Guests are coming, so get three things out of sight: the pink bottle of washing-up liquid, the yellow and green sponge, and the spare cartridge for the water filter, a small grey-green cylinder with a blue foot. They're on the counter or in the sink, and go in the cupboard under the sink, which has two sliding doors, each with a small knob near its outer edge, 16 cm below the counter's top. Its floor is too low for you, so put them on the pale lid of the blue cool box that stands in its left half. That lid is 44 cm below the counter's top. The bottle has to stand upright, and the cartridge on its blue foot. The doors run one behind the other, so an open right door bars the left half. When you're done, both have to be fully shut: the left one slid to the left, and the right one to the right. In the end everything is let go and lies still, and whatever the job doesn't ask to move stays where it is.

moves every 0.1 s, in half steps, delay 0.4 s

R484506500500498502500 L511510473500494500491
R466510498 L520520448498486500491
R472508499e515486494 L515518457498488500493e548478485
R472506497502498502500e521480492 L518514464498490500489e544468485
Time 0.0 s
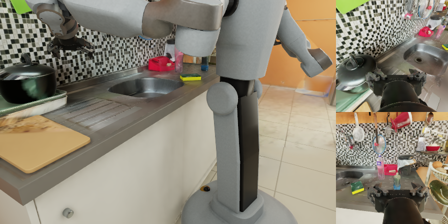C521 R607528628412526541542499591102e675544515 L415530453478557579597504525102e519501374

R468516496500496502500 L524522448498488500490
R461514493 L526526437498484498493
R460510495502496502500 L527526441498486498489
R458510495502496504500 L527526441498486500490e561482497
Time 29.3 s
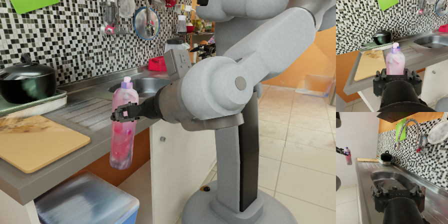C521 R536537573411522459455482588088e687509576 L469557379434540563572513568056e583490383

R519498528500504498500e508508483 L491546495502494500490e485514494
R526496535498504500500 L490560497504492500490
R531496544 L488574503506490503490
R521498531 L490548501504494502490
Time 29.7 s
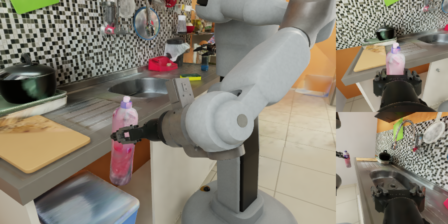C521 R541536579411523461457483589088e689506574 L468568377430537561568512572056e581496383

R519498530500504500500 L488544501504494500490
R526496533498504500500 L484558502506492501490
R531496542498506498500 L483574510508492501490
R519498530 L489546505504494502490
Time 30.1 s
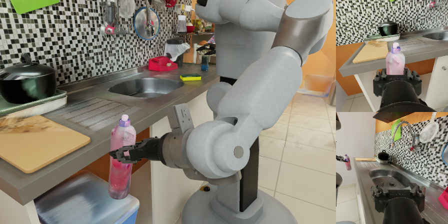C521 R546536586410523462458484590088e691507571 L466580376426535558564511576056e578503384

R519498528498504500500 L485544504502494502490
R526498533 L481556508504492500490
R531498544498504500500 L478572516506492501490
R518498532 L485544508504494500490
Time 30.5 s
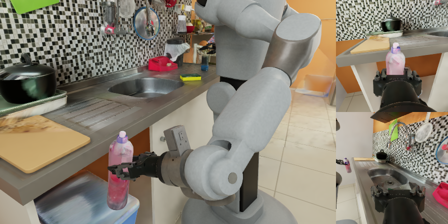C521 R551535592409523464461485591088e692507569 L463591377423533555560508579056e575511385

R519500530500504500500 L483544508504494500490e486546520
R524500535500504500500 L475554509504492500490e479556526
R529500544498506500500 L470566519506490501490
R521500531 L483542508504494500490
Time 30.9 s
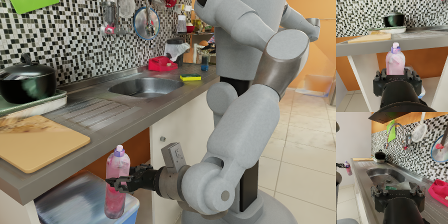C521 R556535598409523466462487592088e692508568 L460602379420531552556507583056e571520388

R519500530500504498500 L479540512502494500490
R524500537498504498500 L468550514502492498490
R527502545 L461560528504492498490
R519502530 L474536517504494500490e479538526
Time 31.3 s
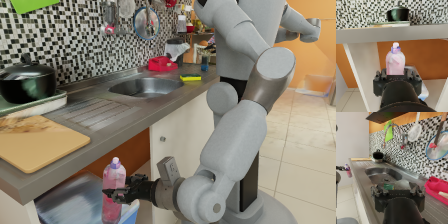C521 R560536604408523468465488593088e693508567 L455613382418529549552504585056e567529392

R517502530500504500500e498504502 L472534517502494498490e483536526
R522502535498504500500 L460542515500490498490
R527504545498506500500 L448546528502490498490
R516502532 L467530522
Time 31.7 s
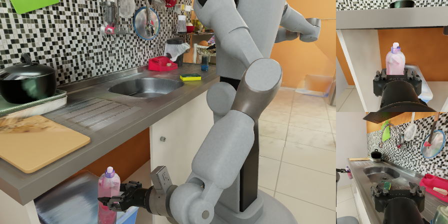C521 R565536611408523469466490594088e692507568 L449622385416529545548502588056e562536395

R517504530498504498500 L465526520500496496490
R520506537 L453532521499492494490
R525508545498504498500 L437532537500492496490
R516506532 L458516531
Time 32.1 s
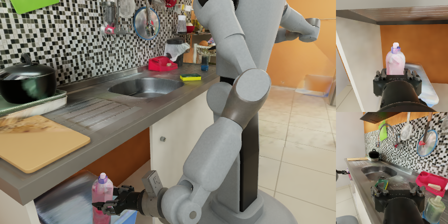C521 R569537617407523472469491595088e692507569 L442630389413530540542501591056e558542400

R515506530498504500500e498476516 L457512527500496498490
R518508536e497472522 L447520526499492494490
R525516545498504496500 L430516544498494496490
R517508530 L452504533
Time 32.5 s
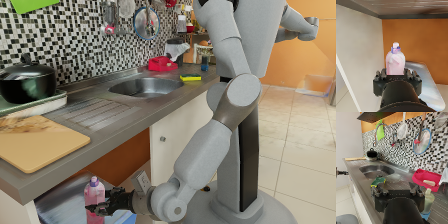C521 R573539624407524474471493595088e691505572 L433636393413533535537500593056e553545402

R516506534498504498500 L455506527500496496490
R521510545498506500500 L446516528497494492490
R523514547498506498500e491468527 L441506539498496498490
R522518551496506498500e486458537 L441506535498496498490
